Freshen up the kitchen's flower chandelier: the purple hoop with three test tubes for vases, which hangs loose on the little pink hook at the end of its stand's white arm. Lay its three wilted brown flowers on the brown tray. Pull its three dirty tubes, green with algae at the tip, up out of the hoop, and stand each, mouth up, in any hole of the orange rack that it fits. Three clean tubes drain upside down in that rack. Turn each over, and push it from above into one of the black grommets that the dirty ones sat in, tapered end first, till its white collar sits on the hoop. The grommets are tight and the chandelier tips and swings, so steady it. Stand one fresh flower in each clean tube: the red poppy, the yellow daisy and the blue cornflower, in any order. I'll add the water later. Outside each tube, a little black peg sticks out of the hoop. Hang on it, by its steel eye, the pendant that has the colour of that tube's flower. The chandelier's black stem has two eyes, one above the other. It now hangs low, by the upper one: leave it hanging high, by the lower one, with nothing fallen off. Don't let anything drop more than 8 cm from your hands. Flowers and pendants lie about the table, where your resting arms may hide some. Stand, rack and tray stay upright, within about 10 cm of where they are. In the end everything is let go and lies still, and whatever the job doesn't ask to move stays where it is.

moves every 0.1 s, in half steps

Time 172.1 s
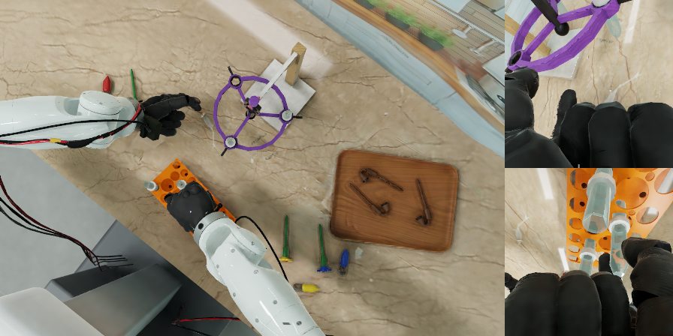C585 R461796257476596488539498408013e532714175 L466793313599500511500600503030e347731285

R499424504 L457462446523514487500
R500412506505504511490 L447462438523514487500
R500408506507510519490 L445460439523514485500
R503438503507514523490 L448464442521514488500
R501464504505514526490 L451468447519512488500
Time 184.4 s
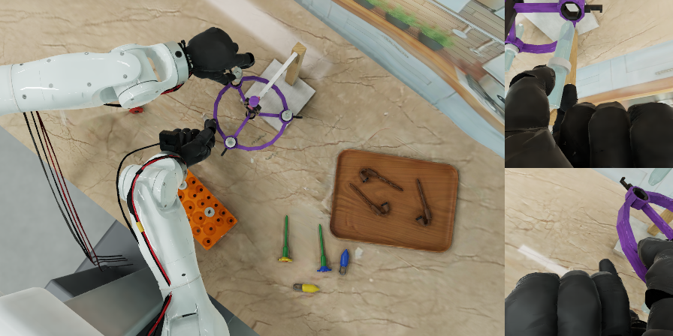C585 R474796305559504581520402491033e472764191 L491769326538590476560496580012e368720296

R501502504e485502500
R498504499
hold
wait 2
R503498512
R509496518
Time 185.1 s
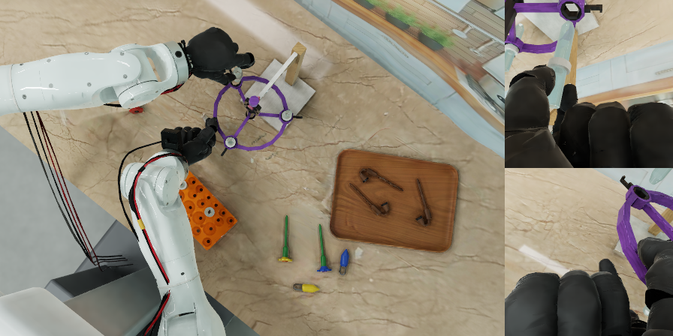C585 R475796306559505581521403491033e470764192 L491769326538590476560496580012e368720296

R512492521
R506494513
R505496511
R507500510
R510498514
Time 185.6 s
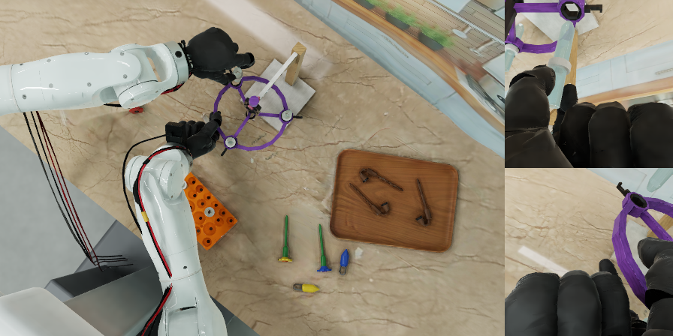C585 R477796310559505581521403491033e471762194 L491769326538590476560496580012e368720296

R508498514
R506498513
R502498506500500500467
R501498502500500500467
R501498502500500500491
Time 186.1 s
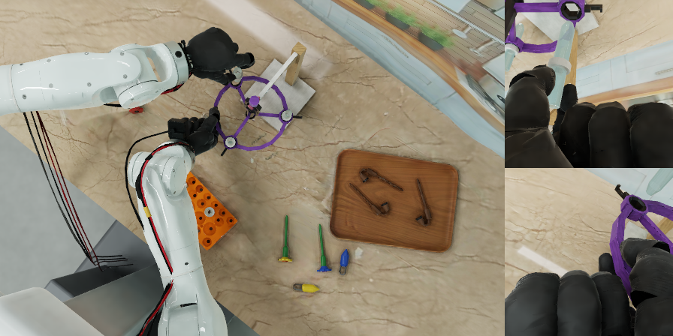C585 R478796311559505580521403491012e471762196 L491769326538590476560496580012e368720296

R501498502500500500491
R501498502500500500491
R498500501
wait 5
L499504502498500501490
L497510503
L495514504496500501490
L494516502
L495516504496500501490
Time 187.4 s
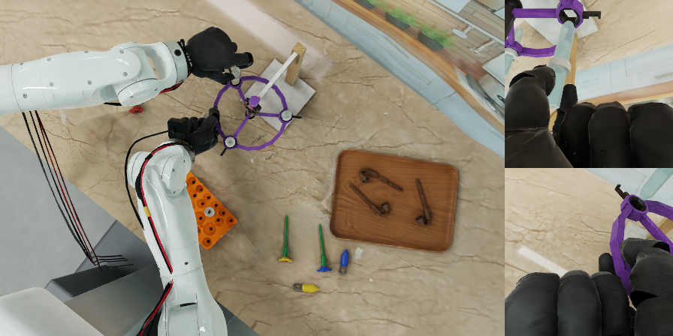C585 R478796311559505580521403491012e471762196 L490771327537589475560497580012e368721296

L496518501
L498518501
L500516500
L500516500
L498516501
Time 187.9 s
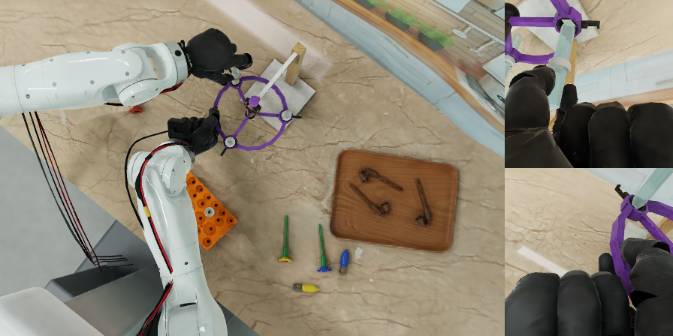C585 R478796311559505580521403491012e471762196 L489774327537589474560498580012e369722296

L498518501
L498518501
L498518501
L497522503
L495524504
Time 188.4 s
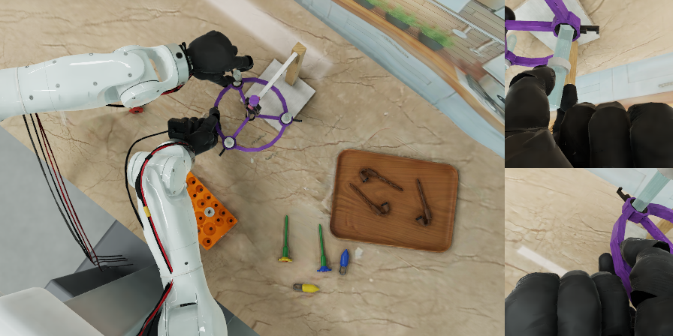C585 R478796311559505580520403491012e471762196 L490777327538589474561497579012e369723295

L493526504
L492526502
L492526502
L494524502
L494524502
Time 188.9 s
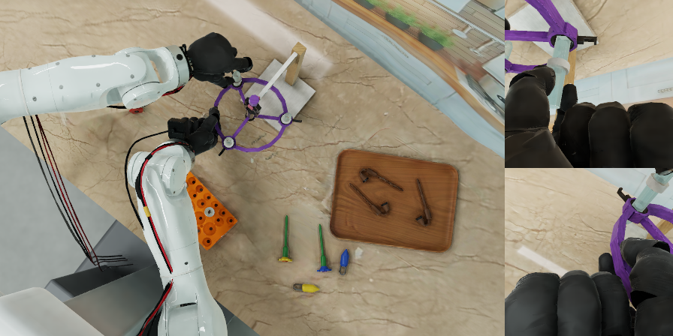C585 R478796311559505580521403491012e471762196 L490781327538589474560498580012e370724295

L494524502
L494524502
L494526502
L494524502
L494524502
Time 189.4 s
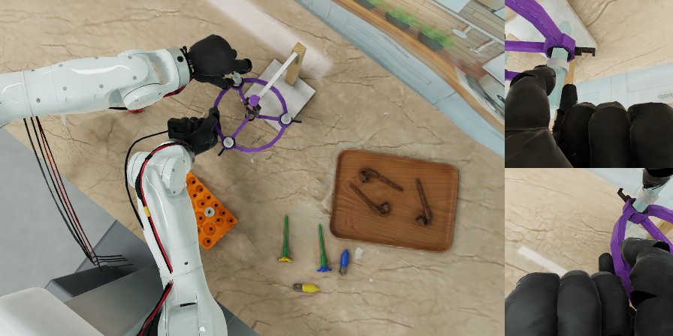C585 R478796311559505580521403491012e471762196 L489784327538589474560498580011e371726294

L494524502
L494524502
L494524502
L494518502
L496512501
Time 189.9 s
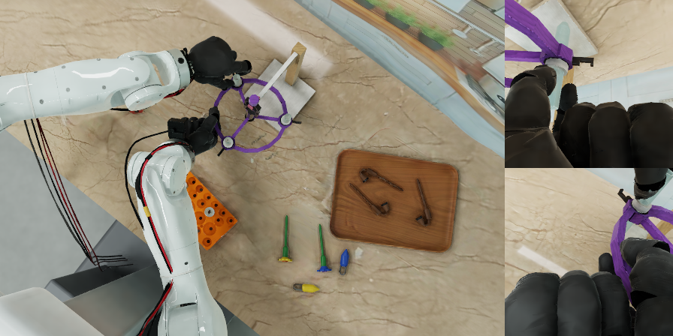C585 R478796311559505580521403491012e471761196 L489787328538589474560498580011e371727294

L496510501
L494510502
L494508502
L494508502
L494508502
L494508502
L494508502
Re528492509 L494508502
Re555482517 L494508502
Re565474523 L494508502
L494508502
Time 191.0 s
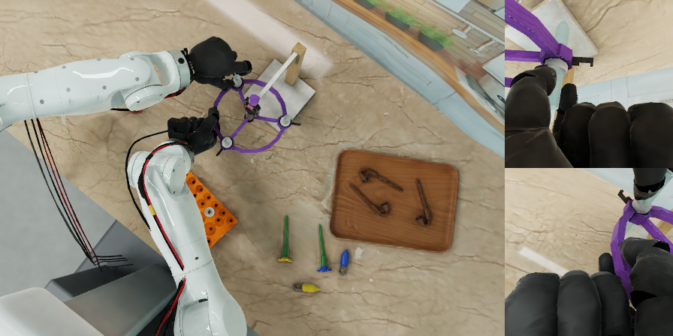C585 R478796311560505580522403490012e479759199 L489787328538589474561498580011e371727294

L494508502
L496508501
L496506501
L496506501
L496506501
L496506501
L496506501
R502500501500500500523 L496506501499498502520
R501500502500500500523 L496506501499498502520
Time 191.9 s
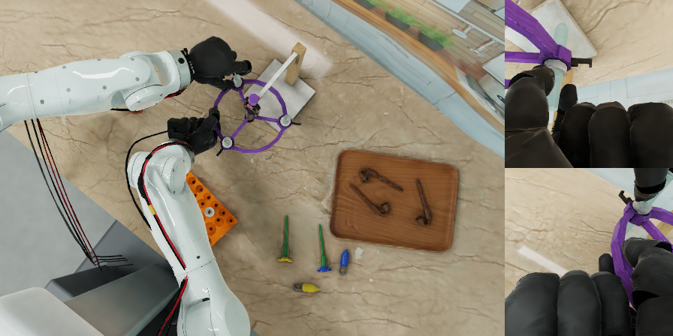C585 R478796311559505581521403491022e481758199 L489788328537589474560499580018e371727294

R500500500500500500515 L496504499501500502513
L502496499
L504494499
L504494499
L504494499
